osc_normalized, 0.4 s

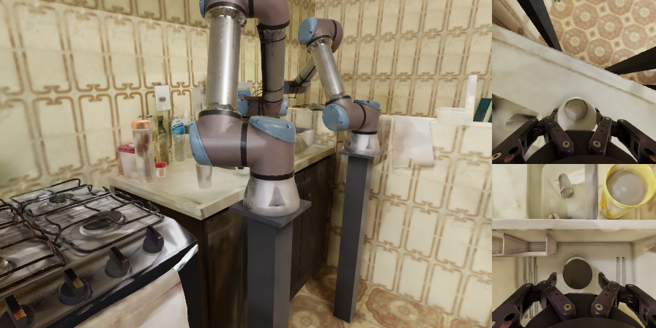R 608 -515 222, -1 3 -100, 100 -1 -1, 87. L 375 32 175, 0 0 -100, -38 93 0, 77. Camera -404 1016 546, 59 -76 -28, -79 -61 0

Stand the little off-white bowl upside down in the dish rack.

[-0.122, 0.166, 0.238, 0.447, 0.083, 0.046, -1.00, 0.036, -0.184, 0.324, -0.193, -0.077, 0.001, 0.16]
